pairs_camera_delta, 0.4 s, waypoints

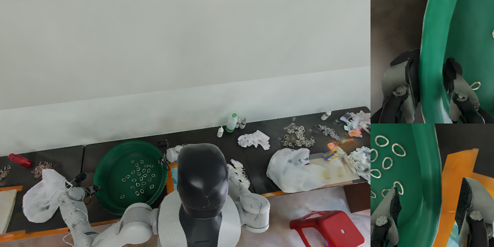R -152 261 1385, -42 32 85, 86 -15 48, 62. L -580 429 1306, 19 11 98, 86 -50 -11, 20. Camera 1400, -2 -54 -84

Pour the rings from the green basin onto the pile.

R: position x=-7 y=+8 z=+17 rotation rx=-0.8 ry=+0.5 rz=+0.1 grip=-62 | L: grip=-20
